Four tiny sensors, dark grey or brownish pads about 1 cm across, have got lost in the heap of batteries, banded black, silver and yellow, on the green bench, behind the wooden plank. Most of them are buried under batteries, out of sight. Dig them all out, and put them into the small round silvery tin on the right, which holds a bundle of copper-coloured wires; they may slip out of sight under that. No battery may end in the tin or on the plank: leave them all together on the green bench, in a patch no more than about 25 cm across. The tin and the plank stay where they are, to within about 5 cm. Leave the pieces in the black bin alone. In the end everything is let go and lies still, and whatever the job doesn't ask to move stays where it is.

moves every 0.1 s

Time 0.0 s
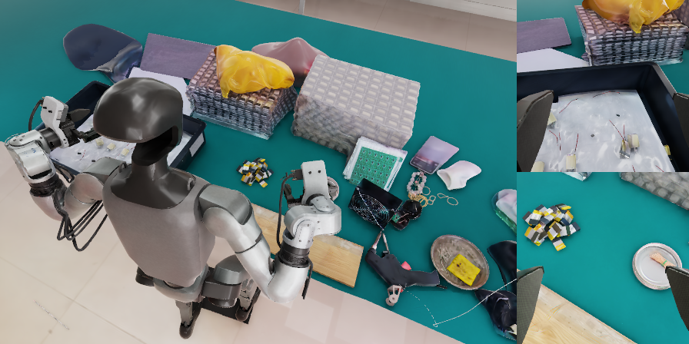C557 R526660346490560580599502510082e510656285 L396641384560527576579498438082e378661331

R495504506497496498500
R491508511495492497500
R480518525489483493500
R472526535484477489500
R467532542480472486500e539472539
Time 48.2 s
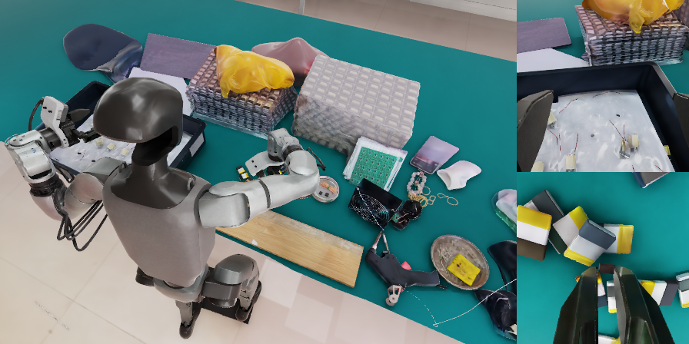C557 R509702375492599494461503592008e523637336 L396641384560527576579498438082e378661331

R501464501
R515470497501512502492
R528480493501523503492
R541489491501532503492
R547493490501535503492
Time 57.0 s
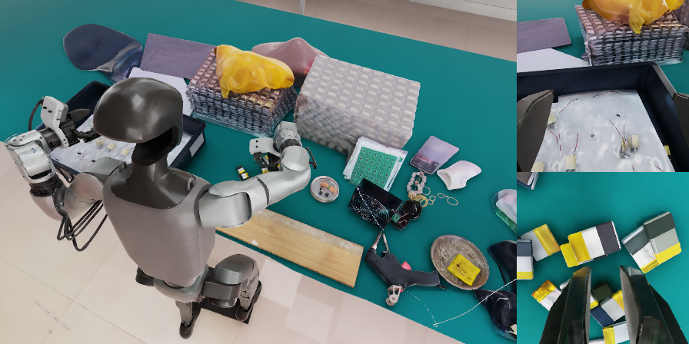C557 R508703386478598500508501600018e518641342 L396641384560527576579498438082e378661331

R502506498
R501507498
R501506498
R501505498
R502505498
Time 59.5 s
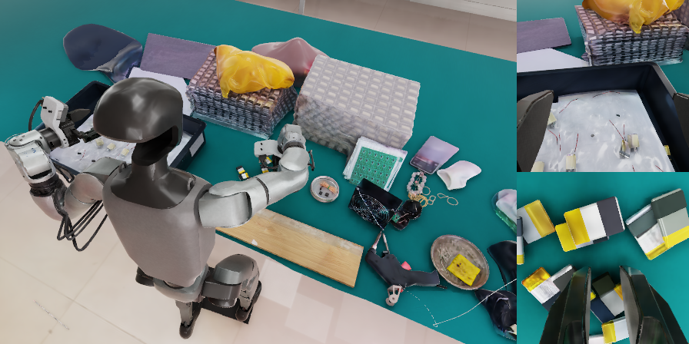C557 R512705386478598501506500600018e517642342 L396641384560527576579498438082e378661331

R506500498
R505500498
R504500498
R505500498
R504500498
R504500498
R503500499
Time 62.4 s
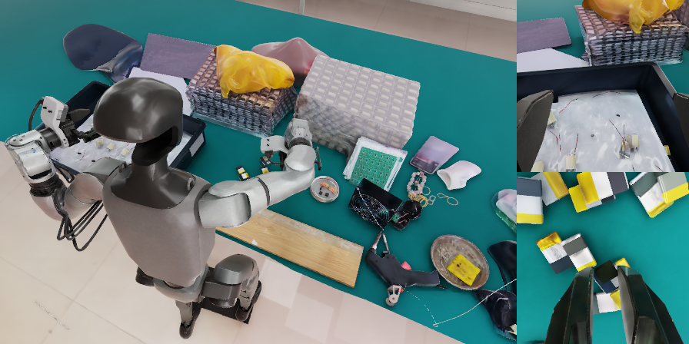C557 R518698383482598499510503599014e521638340 L396641384560527576579498438082e378661331

R516475491501508500490
R532485483500514497490
R541491478499516496490
R548494474499518495490
R550494474500519494490
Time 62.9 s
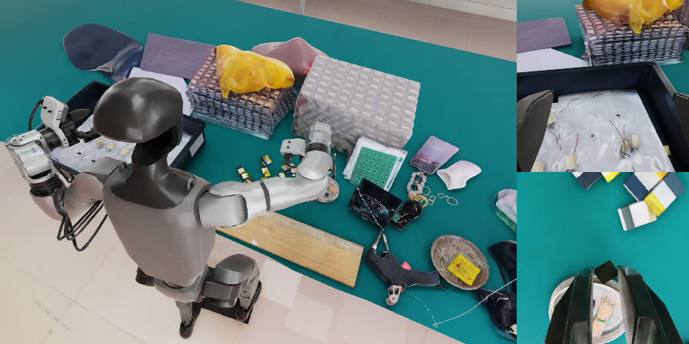C557 R536693372491600498533505594015e526633332 L396641384560527576579498438082e378661331

R548497477501519494490
R545498479501519494490
R534506485501513496490
R524512491502508498490
R512516497502503499490
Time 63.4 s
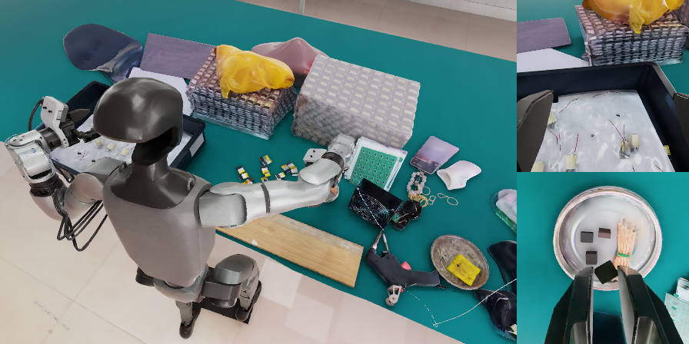C557 R551696364498600498553503585014e526634329 L396641384560527576579498438082e378661331

R507516499
R502510500
R501505501
hold
hold
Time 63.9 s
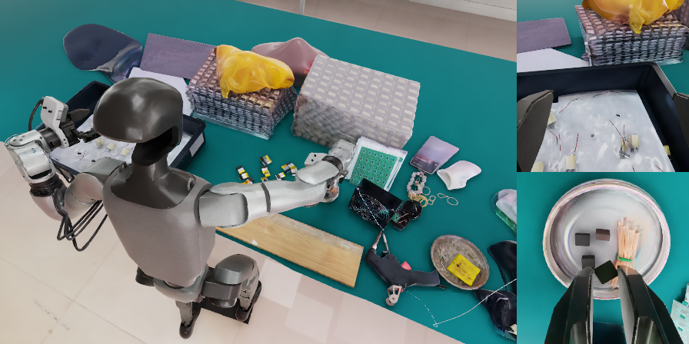C557 R552700364498600499554502584014e525637331 L396641384560527576579498438082e378661331

hold
hold
R501503501
R502506500
R502509500
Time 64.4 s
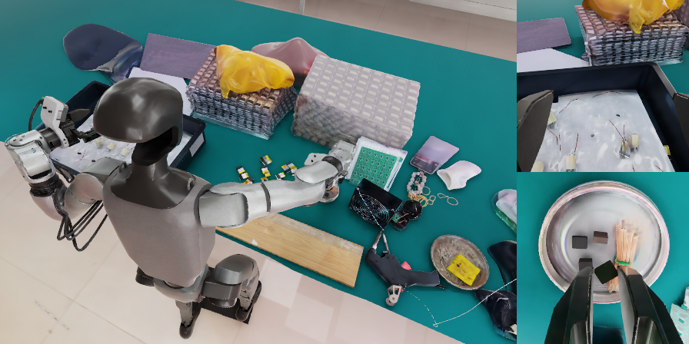C557 R552701364498600500553501585014e525638332 L396641384560527576579498438082e378661331

R502510499
R503506497500500500514
R502502498500500500506
R501500499
hold
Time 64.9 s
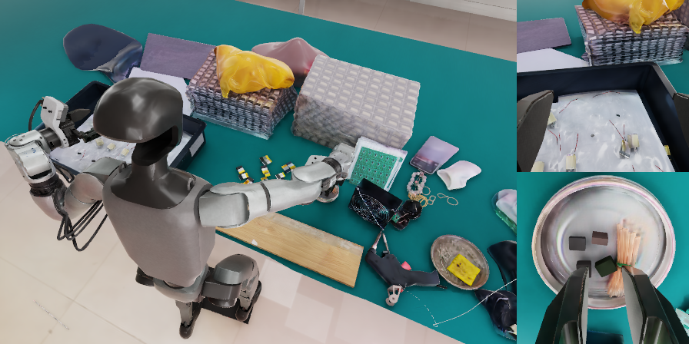C557 R553703364498600500553501585021e524639333 L396641384560527576579498438082e378661331

hold
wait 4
R500494500
R500488500
R496476501500499500524
R493467501500500501524
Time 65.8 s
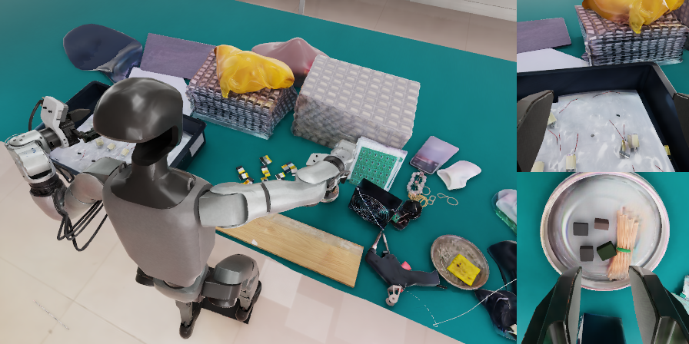C557 R554697363500600499553501585036e526636330 L396641384560527576579498438082e378661331

R486460502501500502514
R481457502
R480467503
R486476502
R491488503
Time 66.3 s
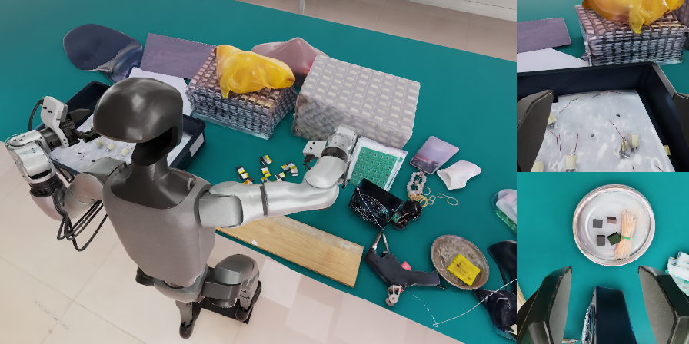C557 R549683363499600498552502585044e529626324 L396641384560527576579498438082e378661331

R496493503
R497496503
R498497503
R498497503
R499497503
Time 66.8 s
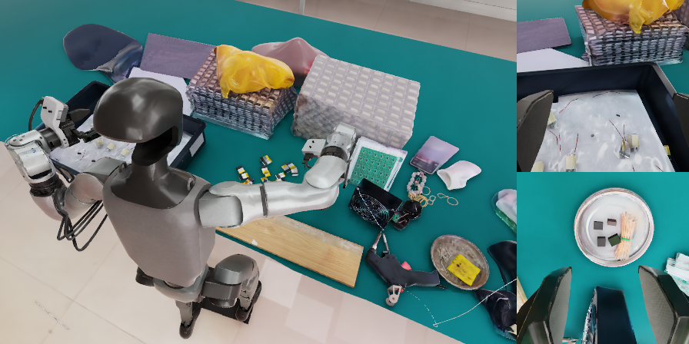C557 R549683363499600499552502585044e529626323 L396641384560527576579498438082e378661331

R499497502
hold
hold
hold
hold
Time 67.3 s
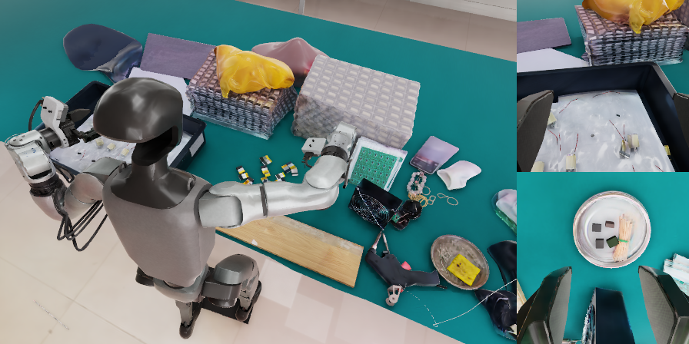C557 R548682364498600500552501585044e529626323 L396641384560527576579498438082e378661331

hold
hold
hold
hold
hold
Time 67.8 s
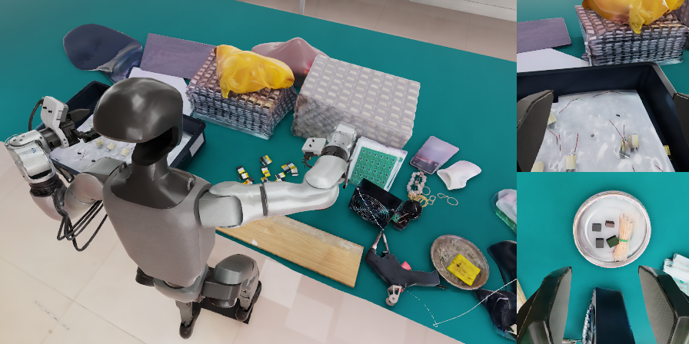C557 R548682364498600500552501585044e529626323 L396641384560527576579498438082e378661331

hold
hold
hold
hold
hold
